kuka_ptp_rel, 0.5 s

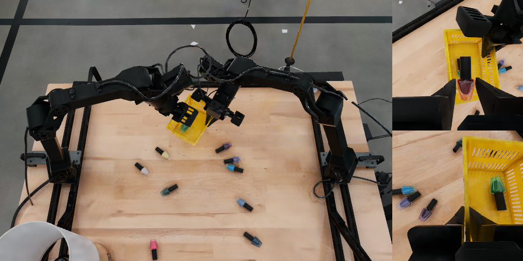R joints -31 123 101 -58 -35 -90, 152 -28 111, -42 41 -81, 50 85 17, 2. L joints 21 104 97 -62 -3 -34, 149 68 192, 17 -32 -93, -59 -79 16, 26. Camera -294 1 1034, 41 1 -91, 0 -100 -1

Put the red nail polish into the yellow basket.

R: GRIP(0.0)
L: PTP_REL {A1 -2.69, A2 4.32, A3 2.76, A4 1.42, A5 -0.96, A6 -2.48}
L: GRIP(0.3)
